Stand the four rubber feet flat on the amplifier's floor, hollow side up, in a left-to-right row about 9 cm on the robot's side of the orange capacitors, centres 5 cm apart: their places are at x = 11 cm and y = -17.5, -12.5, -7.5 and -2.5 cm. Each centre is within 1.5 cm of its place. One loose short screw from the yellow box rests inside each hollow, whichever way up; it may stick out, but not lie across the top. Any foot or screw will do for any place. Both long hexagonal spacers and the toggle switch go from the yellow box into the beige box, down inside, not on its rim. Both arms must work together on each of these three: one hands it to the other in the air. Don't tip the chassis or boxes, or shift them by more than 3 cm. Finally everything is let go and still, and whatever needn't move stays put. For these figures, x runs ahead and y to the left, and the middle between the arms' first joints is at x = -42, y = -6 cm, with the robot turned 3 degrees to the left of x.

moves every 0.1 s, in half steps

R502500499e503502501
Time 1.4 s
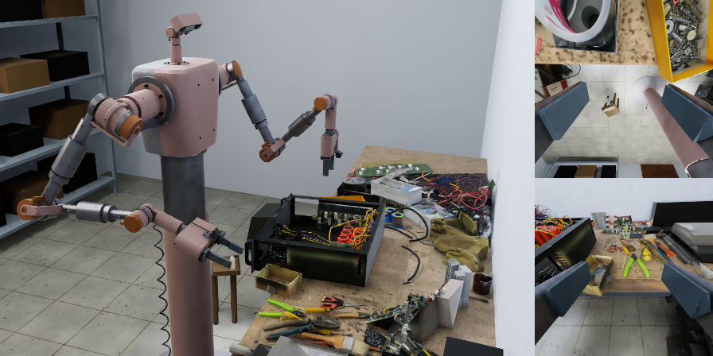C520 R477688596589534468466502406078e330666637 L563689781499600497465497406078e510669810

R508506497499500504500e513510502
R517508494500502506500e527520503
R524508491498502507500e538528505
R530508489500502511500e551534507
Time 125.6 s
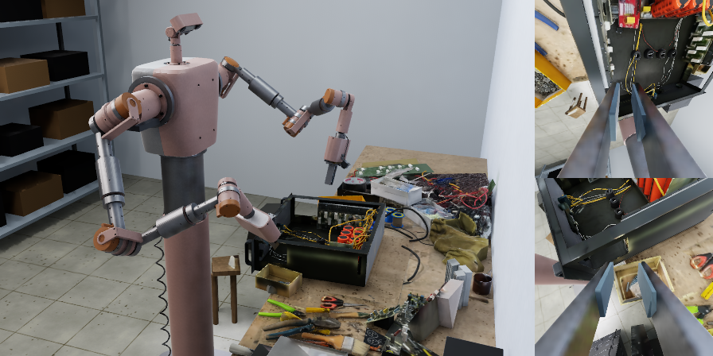C520 R503687615540580545569506428025e403670582 L555672703478595479454471416012e537629788

L522522537491542486500e508510540
L523524539491544488500e507508538
L521524539491544488500e507508538
L519522540491544488500e506508538
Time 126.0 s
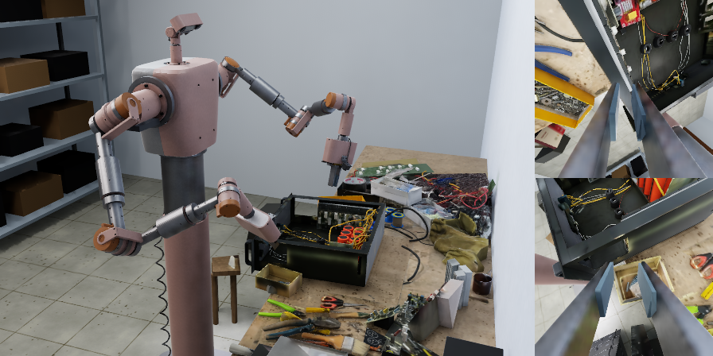C520 R503687615540580545569506428025e403670582 L559677711480596480426472439012e539631795

L519522540493544488500e505506537
L519522540493544488500e505504537
L517522541494544489500e505504537
L516522543494544489500e503504537
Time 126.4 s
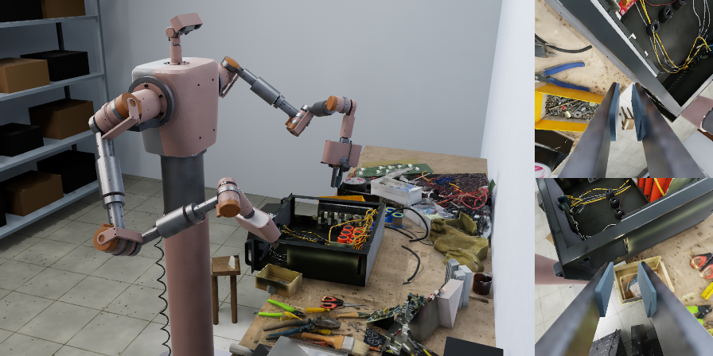C520 R503687615540580545569506428025e403670582 L563682719482597482407477470012e540632803

L515520541494544489500e503504537
L514520539494544489500e502504535
L512520538494542489500e502502535
L510520539497542491500e502502533
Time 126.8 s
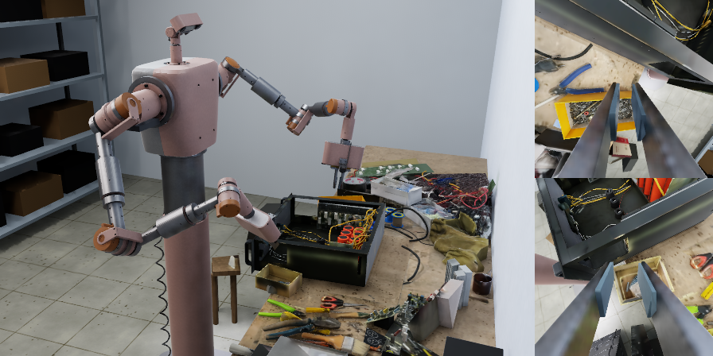C520 R503687615540580545569506428025e403670582 L566686728484597483401485504012e540632811

L510518539497542491500e501500532
L509516537495540493500e501500532
L509516537497538492500e501500532
L509516535497536492500e500500530
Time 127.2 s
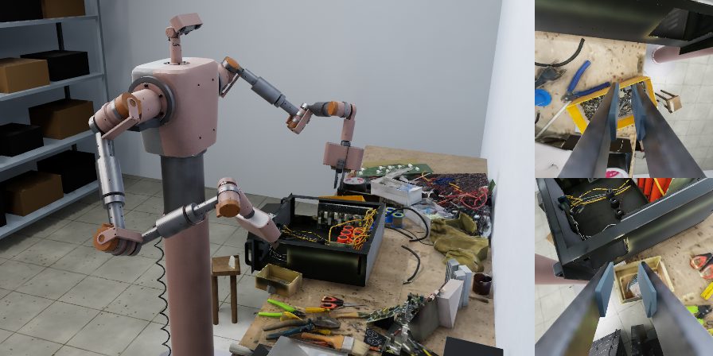C520 R503687615540580545569506428025e403670582 L567689735485598486407491535012e541632817

L505514532497534492500e498502529
L505514532498532494500e498500529
L505512530496532495500e499500526
L504512528498528494500e498500524
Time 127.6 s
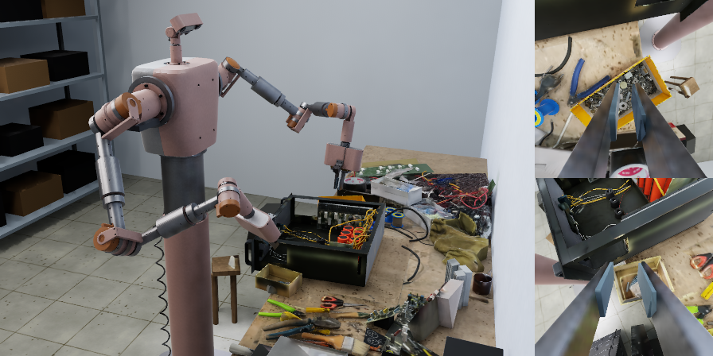C520 R503687615540580545569506428025e403670582 L568692742486598487418496557012e540632822

L503510525499526496500e499498520
L502510523499524496500e498498518
L503508520499520496500e498500518
L502508518499518498500e498500513
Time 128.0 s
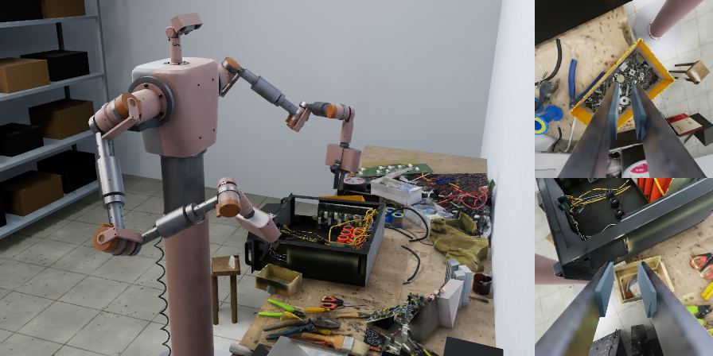C520 R503687615540580545569506428025e403670582 L569694746487598489429499570012e540632826

L501506515499516498500e500498511
L502504512499512498500e500498511
L501502508499508498500e499500509
L499502504e499500504
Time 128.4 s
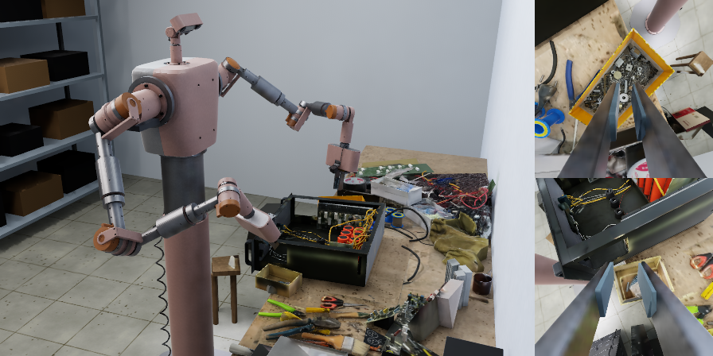C520 R503687615540580545569506428025e403670582 L569695748487599489434500575012e540632828

Le499500503
hold
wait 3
L500538500e493516498
L496610501498502501500e478546497
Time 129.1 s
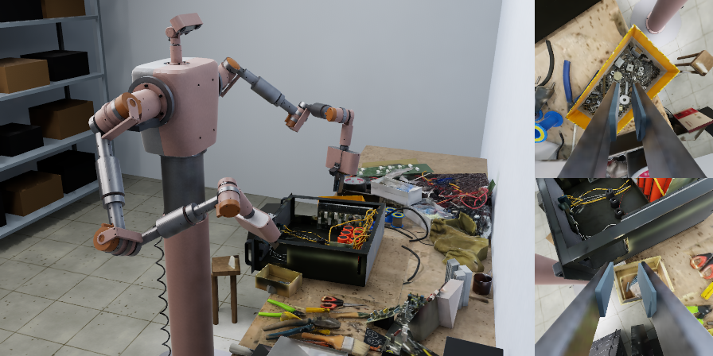C520 R503687615540580545569506428025e403670582 L569697748488599489435501576012e539633828

L489628506e473552497
L489570506e486528497
L494516502
hold
